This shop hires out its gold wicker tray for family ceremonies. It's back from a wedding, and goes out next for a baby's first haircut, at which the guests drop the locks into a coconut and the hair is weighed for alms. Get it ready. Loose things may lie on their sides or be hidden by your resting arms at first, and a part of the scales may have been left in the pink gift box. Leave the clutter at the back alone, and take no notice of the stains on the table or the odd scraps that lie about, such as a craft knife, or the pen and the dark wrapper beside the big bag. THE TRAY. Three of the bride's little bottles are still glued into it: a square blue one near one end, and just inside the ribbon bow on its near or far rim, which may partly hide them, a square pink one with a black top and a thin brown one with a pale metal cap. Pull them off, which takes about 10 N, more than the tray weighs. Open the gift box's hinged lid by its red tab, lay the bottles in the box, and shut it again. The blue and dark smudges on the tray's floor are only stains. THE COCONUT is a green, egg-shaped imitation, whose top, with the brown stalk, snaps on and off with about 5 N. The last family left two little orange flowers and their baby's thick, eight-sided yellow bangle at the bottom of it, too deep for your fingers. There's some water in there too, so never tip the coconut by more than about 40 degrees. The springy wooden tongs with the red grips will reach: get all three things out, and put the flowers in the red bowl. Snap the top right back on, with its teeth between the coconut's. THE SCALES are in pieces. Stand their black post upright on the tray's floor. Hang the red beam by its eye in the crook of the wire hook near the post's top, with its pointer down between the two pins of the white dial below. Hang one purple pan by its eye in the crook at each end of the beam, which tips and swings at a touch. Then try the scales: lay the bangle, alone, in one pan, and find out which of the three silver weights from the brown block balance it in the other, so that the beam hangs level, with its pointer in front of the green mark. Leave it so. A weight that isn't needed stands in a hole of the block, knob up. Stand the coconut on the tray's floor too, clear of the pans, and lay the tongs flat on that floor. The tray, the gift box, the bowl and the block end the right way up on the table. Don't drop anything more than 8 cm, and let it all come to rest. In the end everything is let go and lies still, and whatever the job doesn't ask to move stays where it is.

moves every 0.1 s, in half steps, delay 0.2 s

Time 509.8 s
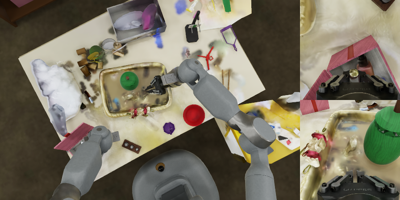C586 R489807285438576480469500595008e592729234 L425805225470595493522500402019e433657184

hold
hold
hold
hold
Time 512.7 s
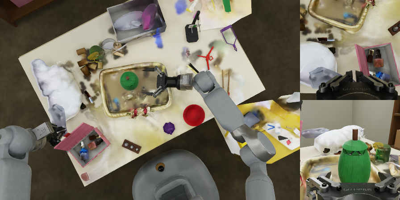C586 R482793295404527505505500600101e597742220 L405762240520597510551498414008e410644156

L497514497504500493500
L490520492504498495500
L493516496504500495500e484518484
L497512497504500495500e486518485
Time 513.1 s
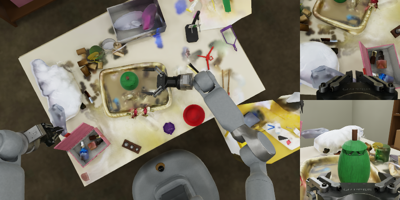C586 R482793296404527505505500600101e597742220 L402765239525596514553499415008e407648153

L496510494
L497508497503500497500
L497510497
L498512495503500497500
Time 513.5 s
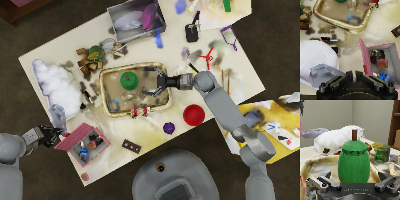C586 R482793296404527505505500600101e597742220 L402767239527595516553499415008e405651151

L500506500
hold
hold
hold
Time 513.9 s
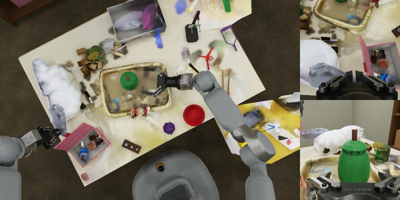C586 R482793296404527505505500600101e597742220 L401768238529594518553500415008e404652150

hold
L514510490
L524518479
L536506457
L541492448
L548488447
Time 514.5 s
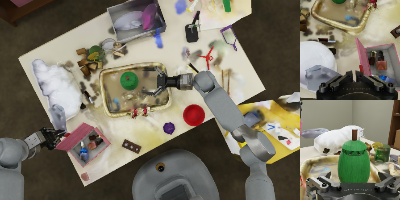C586 R482793296404527505505500600101e597742220 L405770235529594518553500415008e403650146

L551496443
L551506443e483498445
L551512443e483506445
L552518448
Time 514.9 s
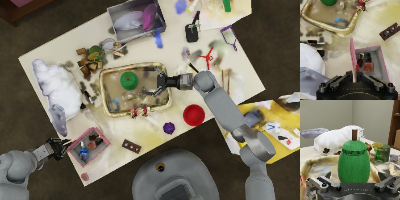C586 R482793296404527505505500600101e597742220 L412768226528594519553501415008e401646137

L550522452
L542536451
L538544456
L533552460
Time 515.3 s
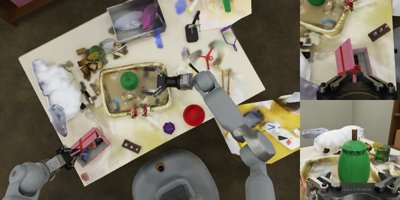C586 R482793296404527505505500600101e597742220 L422773216529594519553501415008e398648129

L529556464e489534490
L515536475e490526492
L511532487
L506536494
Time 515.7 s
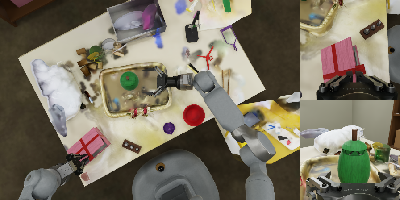C586 R482793296404527505505500600101e597742220 L427782210529594518553500415008e397652127

L509540486
L505522491
L502520494
L501522498
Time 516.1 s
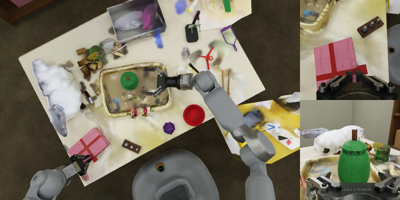C586 R482793296404527505505500600101e597742220 L429788208529594518553500415008e396655128

L499522497
L498516499
L498514499
L498514499
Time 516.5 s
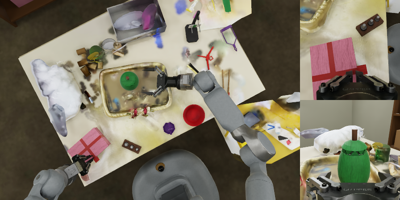C586 R482793296404527505505500600101e597742220 L430792207529594518553499415008e396657130

L498516499e496516501
L498514499e496516499
L496508499
L496502501
